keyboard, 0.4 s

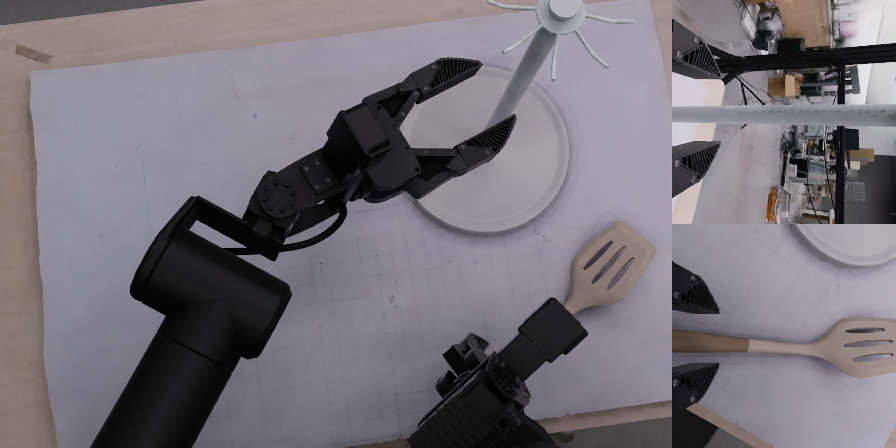R 184 1048 42, 27 93 23, 68 -1 -74, 46. L 149 849 296, 85 17 50, 51 2 -86, 59. Camera 1092, 0 98 20, 100 0 0

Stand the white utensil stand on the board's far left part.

R> d3 r25 w2 k6 q10 j6 z14 L> d22 f2 w13 x19
